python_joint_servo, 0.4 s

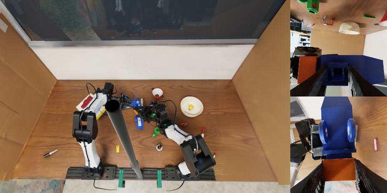R joints 26 86 39 29 -35 80, 336 19 209, 45 85 -26, -11 -23 -97, 46. L joints -6 115 89 -52 70 -108, 389 53 199, -3 -94 -34, 99 1 -11, 27. Camera -91 -44 1017, 55 2 -83, 1 -100 -1
right.servo_j([0.447, 1.501, 0.689, 0.513, -0.609, 1.390])
right.gripper.move(0.046)
left.servo_j([-0.101, 2.014, 1.552, -0.912, 1.219, -1.883])
left.gripper.move(0.027)

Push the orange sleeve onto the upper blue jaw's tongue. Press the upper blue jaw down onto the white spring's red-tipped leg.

right.servo_j([0.436, 1.513, 0.702, 0.523, -0.560, 1.392])
right.gripper.move(0.001)
left.servo_j([-0.112, 2.010, 1.547, -0.933, 1.235, -1.873])
left.gripper.move(0.000)
